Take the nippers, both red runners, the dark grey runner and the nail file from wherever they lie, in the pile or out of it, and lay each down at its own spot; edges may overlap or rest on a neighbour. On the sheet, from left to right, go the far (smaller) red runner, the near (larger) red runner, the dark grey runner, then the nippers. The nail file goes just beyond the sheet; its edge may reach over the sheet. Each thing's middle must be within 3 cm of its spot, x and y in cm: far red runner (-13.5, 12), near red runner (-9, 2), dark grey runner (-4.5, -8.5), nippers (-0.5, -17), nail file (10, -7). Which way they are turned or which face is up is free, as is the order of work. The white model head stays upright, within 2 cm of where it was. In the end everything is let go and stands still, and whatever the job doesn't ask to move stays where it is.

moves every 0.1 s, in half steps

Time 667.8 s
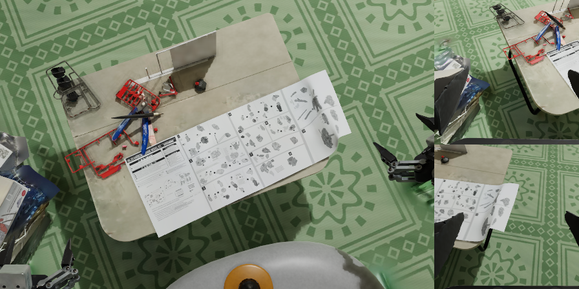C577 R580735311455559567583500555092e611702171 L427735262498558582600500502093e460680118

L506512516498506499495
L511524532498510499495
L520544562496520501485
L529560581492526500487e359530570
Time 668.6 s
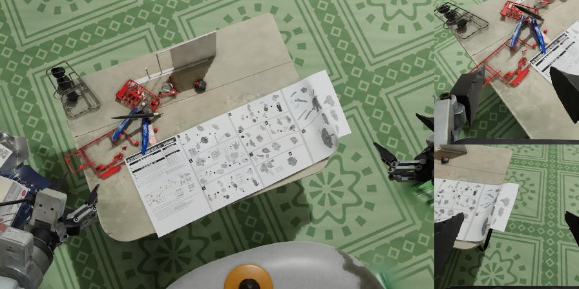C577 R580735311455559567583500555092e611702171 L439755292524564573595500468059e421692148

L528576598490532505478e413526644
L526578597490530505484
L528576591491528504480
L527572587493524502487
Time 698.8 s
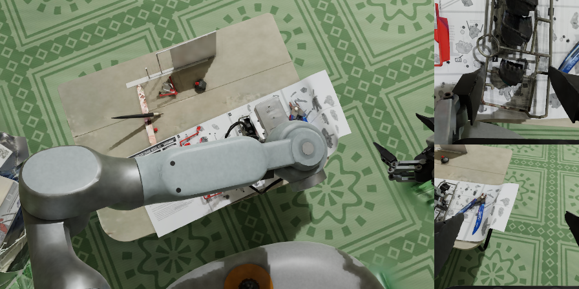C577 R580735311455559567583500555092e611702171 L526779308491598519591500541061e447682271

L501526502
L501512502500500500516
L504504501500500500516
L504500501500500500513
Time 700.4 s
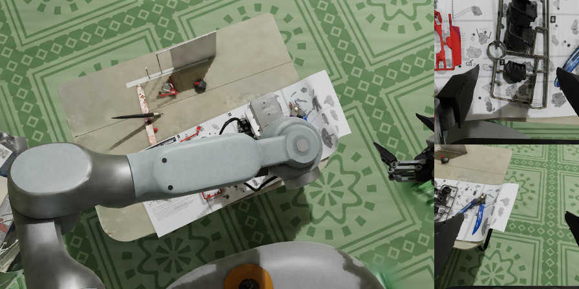C577 R580735311455559567583500555092e611702171 L524775309491598519592500540074e445679272

L399488512500506500485
L384492512500510500488
L369496514500508500482
L373496513500508500487
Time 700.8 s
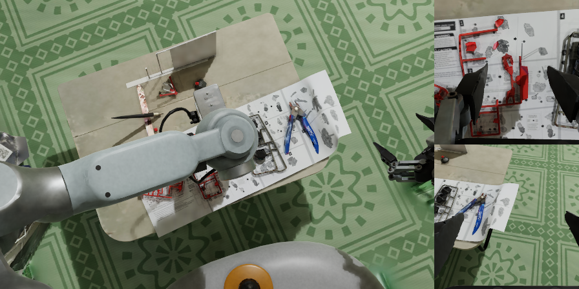C577 R580735311455559567583500555092e611702171 L500774312493598520594500534058e426672264

L373494515502508501482
L373494515502510501487e421480427
L387504511500508500484e436494432
L405514510500506500489
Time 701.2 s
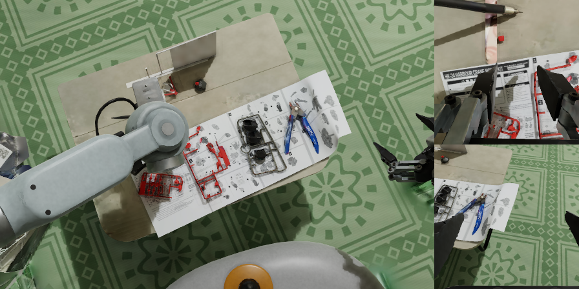C577 R580735311455559567583500555092e611702171 L473774315494598521596500527036e409668249

L440530506500504500493
L463544504
L486532498
L492512498e498512493
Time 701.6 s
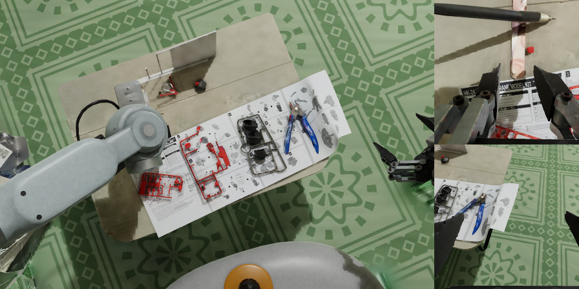C577 R580735311455559567583500555092e611702171 L466780315494598520597501526032e407669246

Le498508493
hold
L496498501
hold
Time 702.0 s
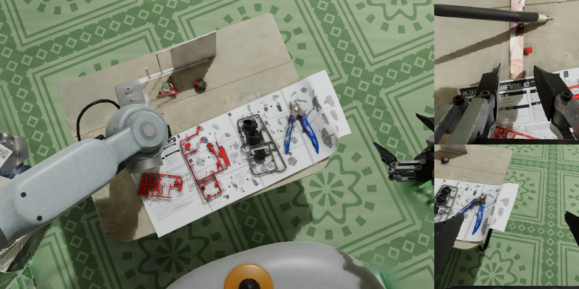C577 R580735311455559567583500555092e611702171 L467780315494598521597500526032e407670246

hold
hold
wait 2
L501508502500498500500
L505518506
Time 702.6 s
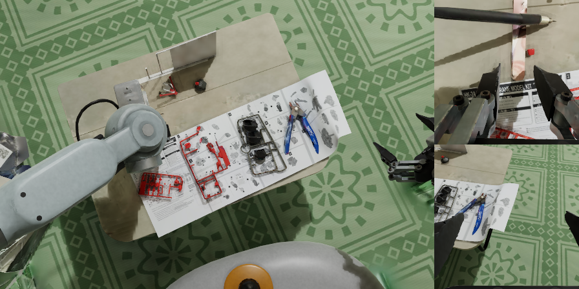C577 R580735311455559567583500555092e611702171 L466780316494598521596501526032e407670246

L505522504500498500489
L504520499500498500489
L502512499500500500479
L504504499501500498484
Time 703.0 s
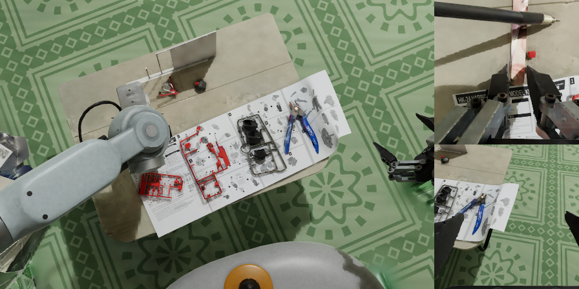C577 R580735311455559567583500555092e611702171 L466783316493598521596501527014e408672246

L504502499501500498491
hold
hold
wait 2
L493492496
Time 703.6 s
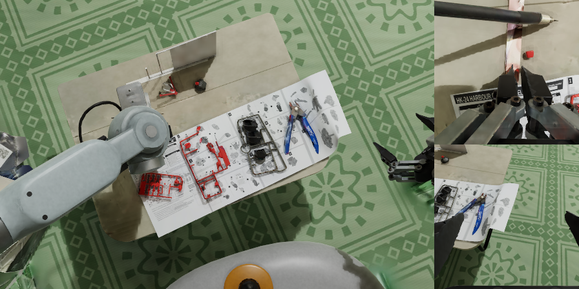C577 R580735311455559567583500555092e611702171 L466783316494598521596500527006e408672246

L486482492
L482478476
L486478461
L498482441
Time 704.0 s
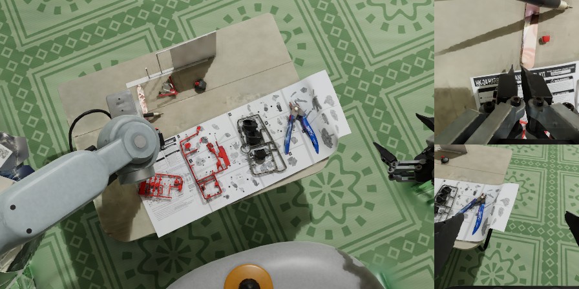C577 R580735311455559567583500555092e611702171 L463779310494598521596500528006e404669240

L510484430e477510456
L523486421e482518455
L530488417
L533482428
